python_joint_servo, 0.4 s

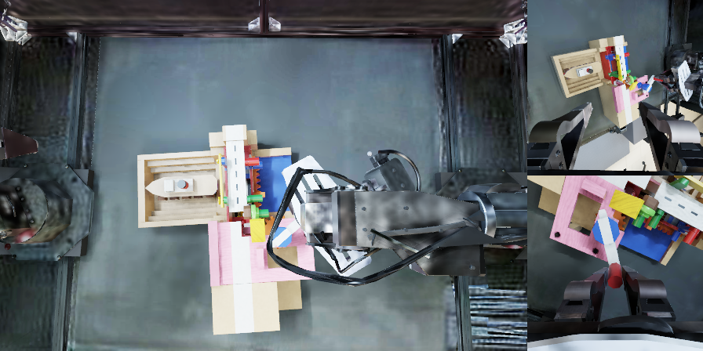R joints 0 6 -3 0 86 152, -4 -70 221, 0 1 -100, 88 48 1, 16. L joints 29 -40 10 -15 90 118, 61 251 400, 1 -55 -83, -9 -83 55, 58. Camera 0 1 699, 12 0 -99, 1 -100 0
right.servo_j([-0.001, 0.100, -0.054, -0.006, 1.493, 2.656])
right.gripper.move(0.016)
left.servo_j([0.499, -0.701, 0.167, -0.254, 1.563, 2.066])
left.gripper.move(0.058)

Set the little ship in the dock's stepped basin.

right.servo_j([0.002, 0.102, -0.057, -0.002, 1.496, 2.654])
right.gripper.move(0.040)
left.gripper.move(0.059)
